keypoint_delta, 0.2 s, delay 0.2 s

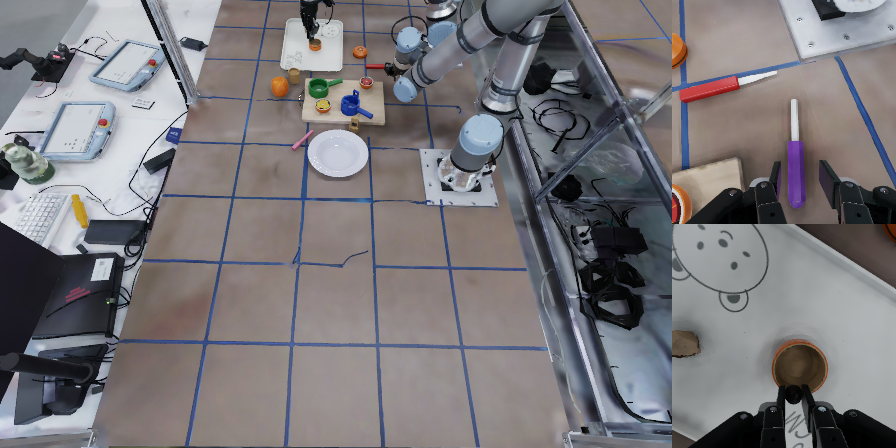R -83 937 1461, 1 100 0, 50 0 -87, 15. L 295 934 1197, 13 87 48, 97 0 -26, 36. Camera 1000, 3 88 48, 100 -3 0

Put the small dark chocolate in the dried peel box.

R525497491507500488492500514 L500500500504500499496500501
